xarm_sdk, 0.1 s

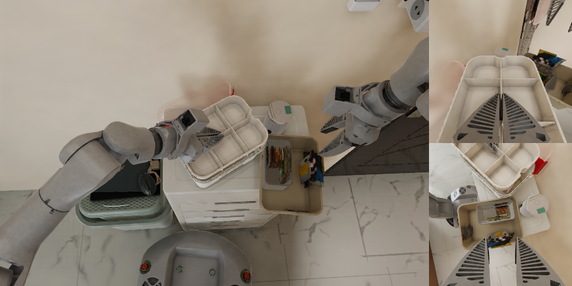R 485 -312 236, 2 16 -99, 99 -13 0, 56. L 502 -42 169, 43 -57 -70, -80 -60 0, 3. Base. Camera 165 -34 931, 38 0 -92, 8 -100 3
right.set_servo_cartesian([485.5, -312.4, 236.4, 179.9, -9.3, 82.5])
right.set_gripper_position(398)
left.set_servo_cartesian([502.0, -42.4, 169.0, -180.0, -45.6, -53.1])
left.set_gripper_position(18)
base.move(0.0, 0.0, 0.0)

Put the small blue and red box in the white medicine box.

right.set_servo_cartesian([479.8, -312.4, 230.3, 180.9, -9.7, 81.9])
right.set_gripper_position(405)
left.set_servo_cartesian([506.8, -46.3, 142.9, -179.7, -45.8, -53.3])
left.set_gripper_position(0)
